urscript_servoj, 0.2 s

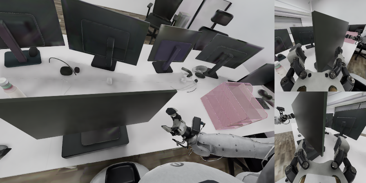R joints -154 15 110 -130 -30 9 -53, 321 -115 316, 57 79 23, 81 -58 0, 99. L joints 159 -33 -142 -95 57 -55 69, 278 464 393, 70 -66 27, -69 -72 0, 100. Camera 151 197 807, 52 -31 -80, -17 -95 26
servoj([-2.6944, 0.2531, 1.9184, -2.2647, -0.5315, 0.1576, -0.9240]) # right
rq_move(44) # right
servoj([2.7764, -0.5750, -2.4758, -1.6534, 0.9862, -0.9679, 1.2113]) # left
rq_move(44) # left

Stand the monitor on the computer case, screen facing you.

servoj([-2.6934, 0.2491, 1.9150, -2.2599, -0.5333, 0.1536, -0.9236]) # right
rq_move(42) # right
servoj([2.7750, -0.5774, -2.4766, -1.6497, 0.9906, -0.9717, 1.2168]) # left
rq_move(43) # left
